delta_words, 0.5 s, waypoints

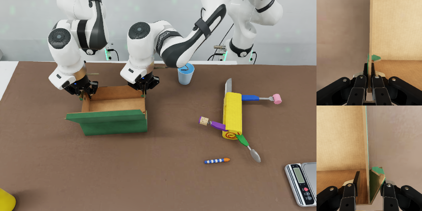R -307 825 658, -1 99 12, -100 -1 -4, 35. L -58 819 680, 0 99 11, -100 1 -8, 6. Camera 896, 0 81 59, 100 0 0

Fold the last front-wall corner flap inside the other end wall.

R right 2 up 8 away 4 tipnear 1 ccw 1 tipright 1 close 1 L right 0 tipaway 0 close 6
